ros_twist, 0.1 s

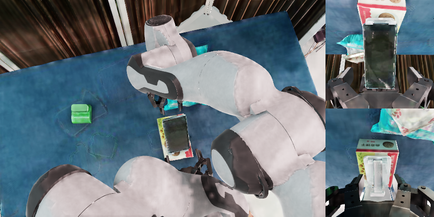R 512 -66 140, -52 -1 -86, 2 -100 0, 46. L 351 -65 180, 85 1 -53, -1 100 -1, 85. Camera 252 17 1245, 23 -5 -97, -21 -98 0

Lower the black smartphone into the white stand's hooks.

right_twist: {linear: {x: 0.000, y: 0.000, z: 0.000}, angular: {x: 0.00, y: 0.00, z: 0.00}}
right_gripper: {position: 0.046}
left_twist: {linear: {x: 0.001, y: 0.002, z: -0.007}, angular: {x: 0.02, y: 0.03, z: -0.01}}
left_gripper: {position: 0.085}
